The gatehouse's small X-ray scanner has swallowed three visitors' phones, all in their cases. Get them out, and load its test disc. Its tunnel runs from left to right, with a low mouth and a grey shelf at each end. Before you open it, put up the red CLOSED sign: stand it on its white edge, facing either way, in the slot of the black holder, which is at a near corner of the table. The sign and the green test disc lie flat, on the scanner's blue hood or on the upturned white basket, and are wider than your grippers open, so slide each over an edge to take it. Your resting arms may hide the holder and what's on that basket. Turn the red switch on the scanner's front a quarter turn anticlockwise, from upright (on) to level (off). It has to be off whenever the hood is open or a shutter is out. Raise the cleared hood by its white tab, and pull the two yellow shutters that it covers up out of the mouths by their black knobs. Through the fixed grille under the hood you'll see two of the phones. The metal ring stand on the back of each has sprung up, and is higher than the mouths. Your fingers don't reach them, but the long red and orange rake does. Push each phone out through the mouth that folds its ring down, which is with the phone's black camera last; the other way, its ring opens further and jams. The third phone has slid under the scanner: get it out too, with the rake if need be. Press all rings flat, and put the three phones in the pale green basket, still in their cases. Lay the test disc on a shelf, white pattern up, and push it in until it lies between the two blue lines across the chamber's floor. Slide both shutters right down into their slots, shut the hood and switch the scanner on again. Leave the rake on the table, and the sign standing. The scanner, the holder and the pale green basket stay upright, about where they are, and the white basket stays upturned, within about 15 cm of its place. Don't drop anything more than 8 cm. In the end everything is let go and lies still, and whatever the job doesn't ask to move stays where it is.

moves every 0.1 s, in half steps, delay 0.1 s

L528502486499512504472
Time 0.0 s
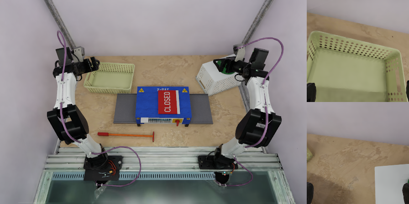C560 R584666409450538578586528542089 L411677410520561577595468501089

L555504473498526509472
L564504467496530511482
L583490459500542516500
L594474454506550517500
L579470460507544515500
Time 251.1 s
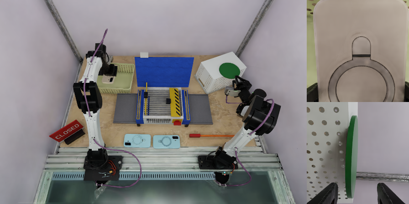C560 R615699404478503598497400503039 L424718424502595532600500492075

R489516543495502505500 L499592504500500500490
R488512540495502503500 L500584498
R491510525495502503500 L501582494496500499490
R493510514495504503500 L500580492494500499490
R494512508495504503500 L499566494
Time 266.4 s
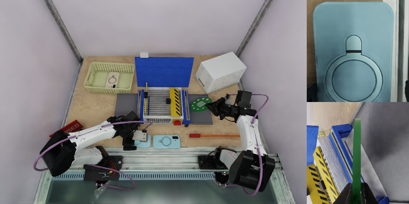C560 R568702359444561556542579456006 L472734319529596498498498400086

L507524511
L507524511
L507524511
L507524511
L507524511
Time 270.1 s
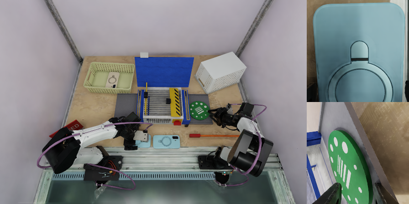C560 R576721358442558557541582460031 L474738320530595499497500400086

R516504572495512495500
R496504556495512495500
R477504542495512495500
R458504524495510495500
R450506513493510497500
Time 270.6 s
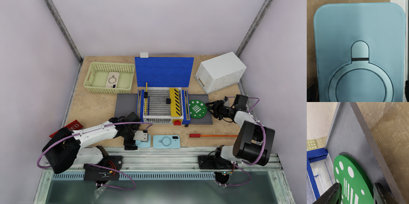C560 R574721369443559558542581459031 L474738320530595499497500400086

R445506502494508499500
R441506495494506501500
R462508494494508501500
R466508495494508501500
R471508498494510499500
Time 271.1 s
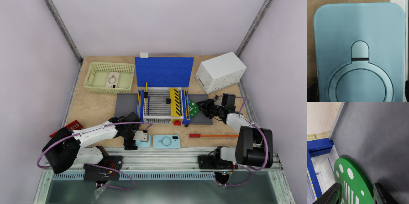C560 R562721370443559557543581460031 L474738320530595499497500400086

R469508497494508499500
R470508494494506499500
R480508494494506499500
R484508493494504499500
R486508491494504499500
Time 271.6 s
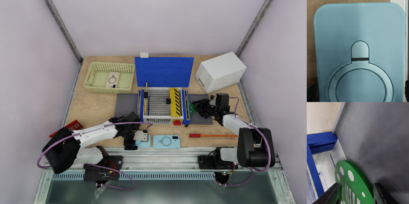C560 R555721370443559557542581459031 L474738320530595499497500400086

R486510491494502499500
R484510491
R484510491
R490508492
R496510493
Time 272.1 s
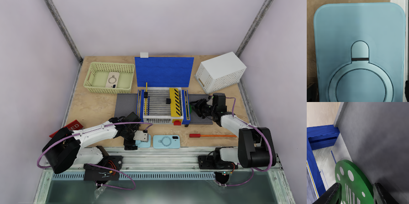C560 R552721370442559557542581459031 L474738320530595499497500400086

R503510493
R503510493
R503510493
R503510493
R505510493
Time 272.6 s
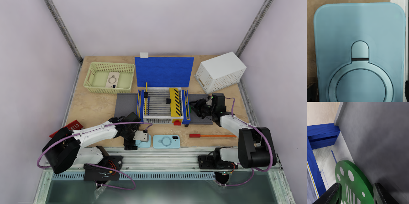C560 R551721370443559557542581459031 L474738320530595499497500400086

R505510493
R502508491
R502508491
R502508491
R503508493
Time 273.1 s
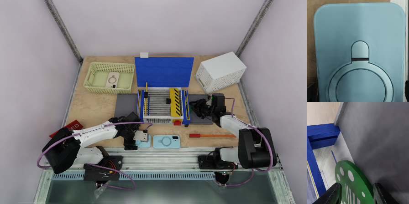C560 R551721370443559557542581459031 L474738320530595499497500400086

R503508493
R501508494
R501508494
R501508494
R501508494
R501506496
R502504498
R502504498
R502506498
R502504498
R502504498
R502504498
R502504498
R502504498
R502504498
R502504498
R513506475485496499500 L500500498498500502492
R526510453473492498500 L500500498498500502492
R533482454478488495500 L500500498498500500484
R533452464490484490500 L499500496496500501484
R526426478504482489500 L499500494496500501484
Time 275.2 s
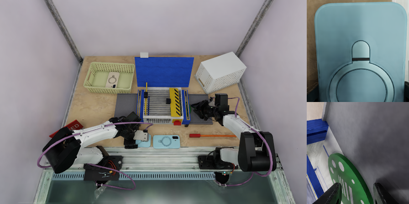C560 R555721365443566550543575450031 L474738321530596501497501400075

R537416483516474480500 L501500494496500501484
R552404492531468475500 L501498496498500500492
R548408506538466477500 L501498496498500500492
R552432496537464475500 L493486487495500503492
R553454490535464474500 L483476481490500508490
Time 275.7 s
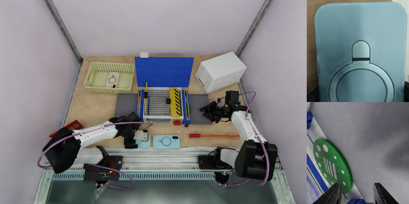C560 R565715355448577538556564448031 L474738321530596500497501400075

R565464487537464471500 L475466473486500511490
R572462492540464466500 L478448474490504508490
R577460497541462464500 L485432479493506504490
R582462498542462460500 L497418488498508498490
R588466499539462456500 L499402506506504488490
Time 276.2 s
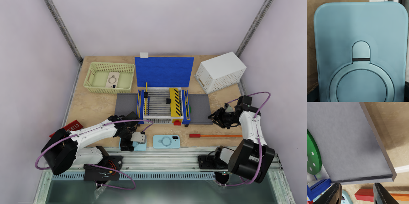C560 R577716344452582531570557456031 L467734315519598490499490401075

R594470497538462452500 L498392517512500481490
R596472499538462450500 L487390517516498478490
R602474498536462449500 L481396525518492478490
R606478497533462447500 L474404532518488478490
R612478495533462445500 L470410542520482479490
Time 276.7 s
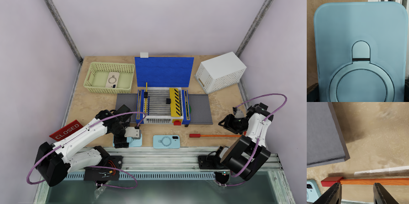C560 R590716335462588529584546470031 L461719317522597494507492401075

R588480509529468455500 L489430533518492480490
R592482506527474455500 L498436546518490482490
R599484502525478455500 L501442559519488483490
R618484494524482452500 L496436583521478485490
R624486486521478448500 L496438599524476486490
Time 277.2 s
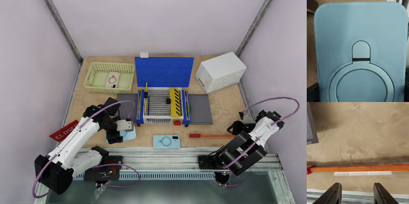C560 R601717328471591529592535481031 L454711322524597500524494403075

R626486484520472444500 L497444605522476489490
R629486479517468441500 L496448608521476491490
R613484491517472447500 L502454592523484491490
R616484488514474446500 L500454598523480493490
R621484483514478446500 L493458606523476493490
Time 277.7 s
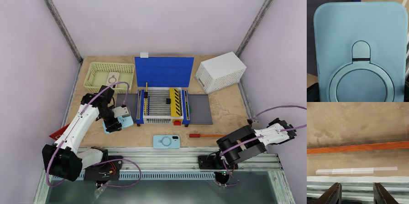C560 R612719319479594529596524490031 L450707335523597503541493409075

R635484472514484444500 L486456622521470495490
R619482483513486448500 L491460605524478497490
R600478500512486452500 L491460605524478497490
R583476514511486457500 L487460607524474499490
R578476517510490461500 L483460623522468499490
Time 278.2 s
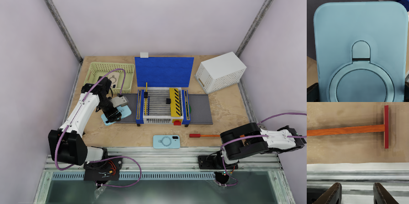C560 R620720312486594530599516494031 L446706348521598504556491417075

R576476518510492463500 L476464630520464500490
R576474518510494463500 L476464630520464500490
R569478517509496465500 L474462631520464500490
R554486514508498474500 L476462630523462501490
R538492512506500480500 L476464628521462501490
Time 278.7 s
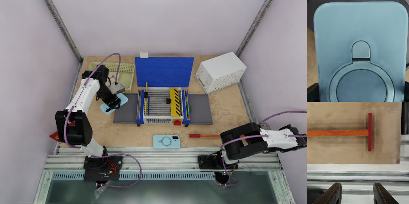C560 R626718313494595531600507498031 L441706365518598505573490432075

R526492508505500487500 L474466623521462501490
R518494508504500491500 L472466621521462501490
R512494506505500495500 L471468617519462502490
R503496503 L473466615519464502490
L474466614521466501490
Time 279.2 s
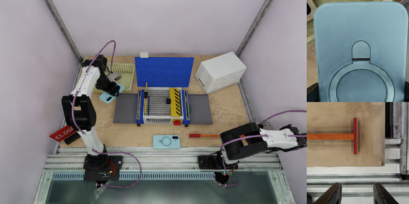C560 R630717314500594533600500499031 L435707384513599507587492451075

L474466614523468503490
L473464615523468503490
L481462588523478503490
R496502499 L479460589525476503490
L479460587527474502490
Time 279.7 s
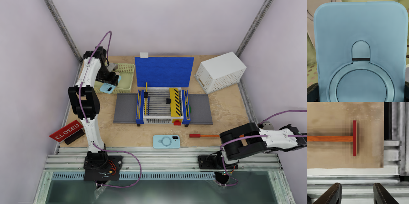C560 R630717315501594534600499499031 L431709400510599510595494468075

L476456604531472503490
L477458597531476503490
L480462582528480504490
L483462569527482502490
L483460563527486502490
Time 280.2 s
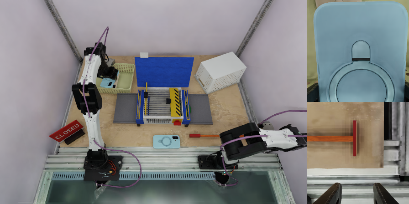C560 R630717315501594534600499499031 L427711411506599515598497482075

L486460558527488502490
L487456560530490504490
L488454558530492504490
L490454558530494504490
L489452562530494504490
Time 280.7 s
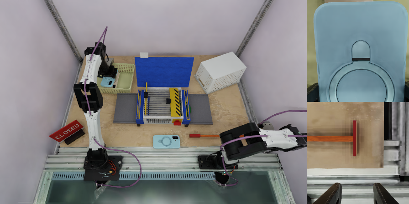C560 R630717315501594534600499499031 L426714415504599516599497489075

L489452562531494503490
L490450556530496504490
L494450544528498504490
L494446544528500504490
L496446544527500502490
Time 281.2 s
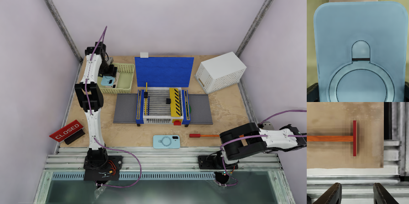C560 R630717315501594534600499499031 L425715417504598517600498492075

L496446544527500502490
L497446542527500502490
L496452536525500503490
L496462530521500501490
L497464521517500502490
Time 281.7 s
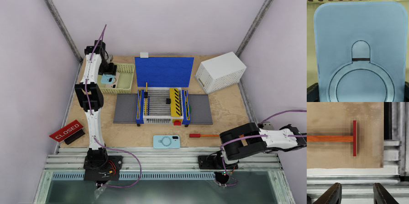C560 R630717315501594534600499499031 L425712421503597523600499492075

L499468513513500501490
L499470506508500500490
L500474502506500501490
L500482500
L502492498
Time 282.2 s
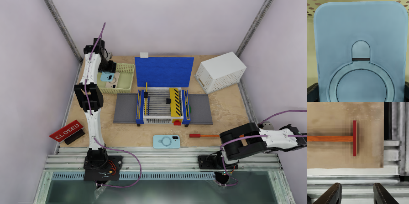C560 R630717315501594534600499499031 L424709423502596529600500492075

hold
L502508498
L502508498
L502508498
L502508498
L502508498
L502508498
L500508498
L500508498
R504522516500502498500 L500534510504500499490
R507542529501502496500 L501562522508500500490
R509558539 L499580531515500501490
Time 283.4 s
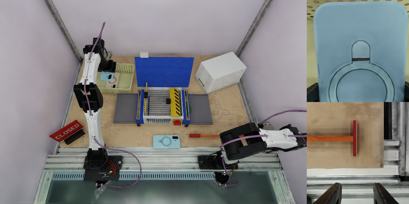C560 R630718315501594534600499499031 L424710423502596529600500492075

R506566536501502496500 L498576529515500501490
R510564528501502494500 L497564525515500501490
R511562522501502494500 L500552518513500501490
R505568513499502496500 L500546510508500500490
R499576504496502501500 L500546502504500499490
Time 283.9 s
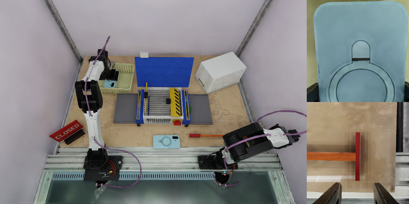C560 R628729321500594535600500500031 L424729422502596527600500493075

R498556500 L499526504
R502532502 L499514504
R509510504499500494500 L501504506
R505506503 L500504502
R500508500 L502504500502502500515
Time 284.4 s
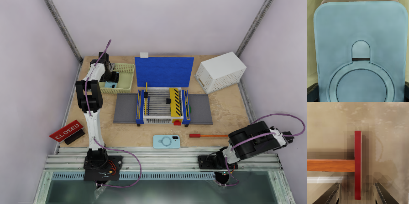C560 R628737321499594534600501499031 L424733423502596528600500493075

R498508500 L500504500502500500515
R498508498 L502504498502500500512
R498506498 L501504494
L501506494
L501504496
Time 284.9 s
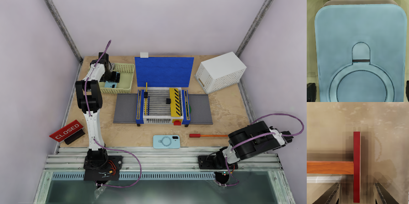C560 R628737321500594534600500499031 L424733423502595530600500493088

L501504496
L501504496
L501486479490500500500
L502468465484502500500
L503438460482500500500
L501408467485500499500
L500408473490500500500
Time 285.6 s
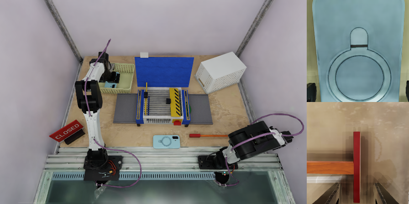C560 R628737321500594534600501499031 L424730420502597524600499493088

L500406484494504501500
L500414492498506500500
L500412502500508502500
L500446498498510502500
L514470470490518502500
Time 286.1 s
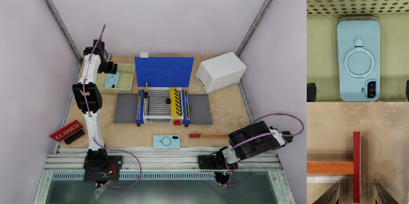C560 R628737321500594534600501499031 L424707423502595532600501492088

L526498441480526504500
L531496436480528504500
L539480426486530503500
L548470420490532502500
L554476410488534503500
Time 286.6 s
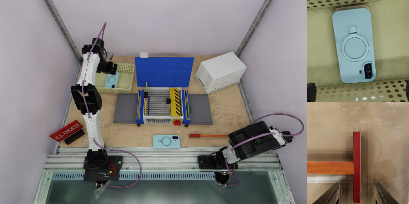C560 R628737321500594534600501499031 L426703414503597526598502482088

L544486439492528500500
L542496441492528500500
L542506433491528498500
L549510417489530498500
L544496441496526499500
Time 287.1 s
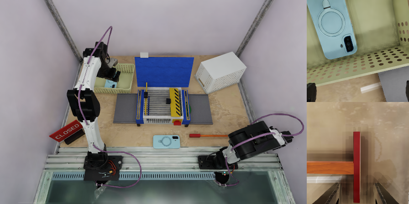C560 R628737321500594534600501499031 L433700400505598520595501468088

L545488447500526498500
L545496443500526498500
L548508424495528497500
L542504441495524497500
L543498447499524496500
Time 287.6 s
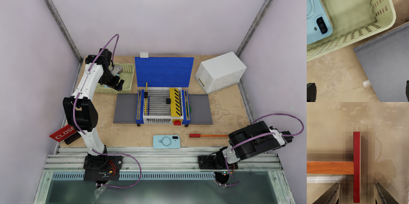C560 R628737321500594534600501499031 L441698386508598518590501456088

L545500445499526496500
L550508423497528497500
L544504441497524497500
L543500443499524494500
L544504441499524494500
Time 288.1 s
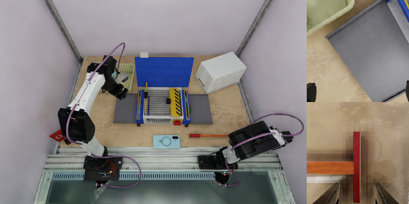C560 R628737321500594534600501499031 L448696374512598519584501445088

L548512424497528495500
L542508439497524495500
L540504442501524494500
L542510439499526494500
L548516422497530495500
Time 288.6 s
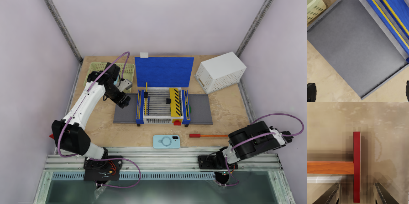C560 R628737321500594534600501499031 L454695362516597519576500436088

L540510442497524495500
L541510444501524494500
L540514440501526494500
L548520422498530492500
L538512442498524492500
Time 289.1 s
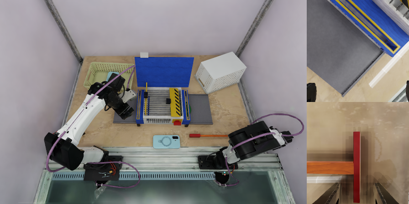C560 R628737321500594534600501499031 L461696348522596519566500425088

L539514446498522492500
L543520443498524492500
L551526425498528492500
L559522423499532488500
L564520428501530485500
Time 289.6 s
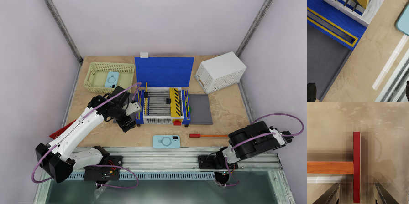C560 R628737321500594534600501499031 L468698334530594518551500414088

L567524434499530486500
L552520456498520490500
L555522461496520493500
L563524459497524495500
L574532446495532497500
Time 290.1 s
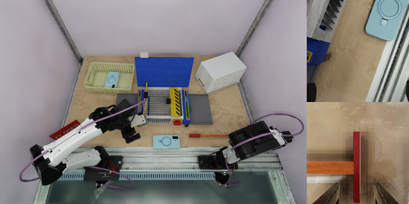C560 R628737321500594534600501499031 L477701323539591514535499406088

L561528460496524499500
L567530479498522498500
L576532493499524496500
L587536495499528496500
L577532495499526496500
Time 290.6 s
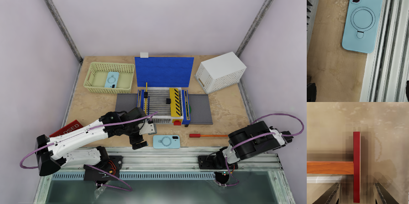C560 R628737321500594534600501499031 L488705316543590507518499402088

L566528504501524496500
L556524510502522498500
L550524513502520498500
L544522515500518500500
L542514513502514498500
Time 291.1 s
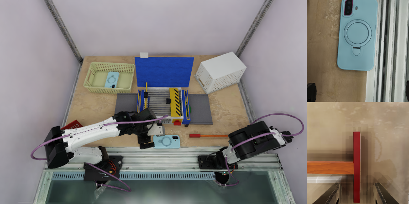C560 R628737321500594534600501499031 L497710317544590503508499400088

L538508512501514496500
L538504514501512496500
L536504514501512496500
L536506514499512496500
L534506513500510498500
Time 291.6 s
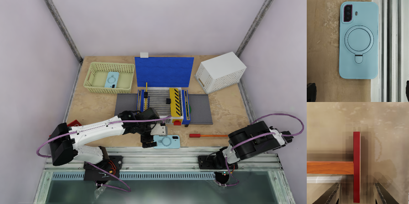C560 R628737321500594534600501499031 L500712319544590501503500400088

L529502510500508498500
L526498506500508498500
L521498503500508498500
L519500504500506498500
L519500504498506498500
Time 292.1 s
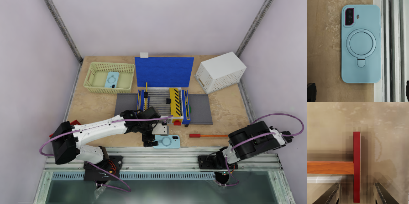C560 R628737321500594534600501499031 L502713320544590501502500400088

L519500502498506498500
L517500502
L511500502
L504500501
hold
